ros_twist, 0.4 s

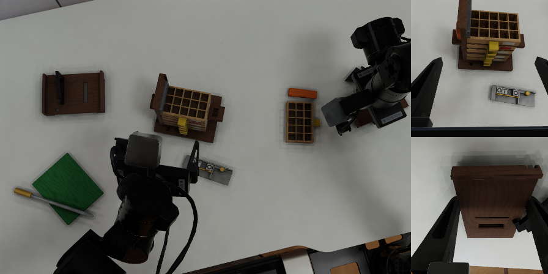R 310 -339 17, 2 -12 -99, 99 16 0, 64. L 302 51 146, 76 -37 -53, -39 -92 8, 97. Camera 160 20 839, 19 -5 -98, -24 -97 0

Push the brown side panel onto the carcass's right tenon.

right_twist: {linear: {x: -0.034, y: -0.019, z: 0.008}, angular: {x: 0.00, y: 0.00, z: 0.00}}
right_gripper: {position: 0.023}
left_twist: {linear: {x: 0.000, y: 0.000, z: 0.000}, angular: {x: 0.00, y: 0.00, z: 0.00}}
left_gripper: {position: 0.097}
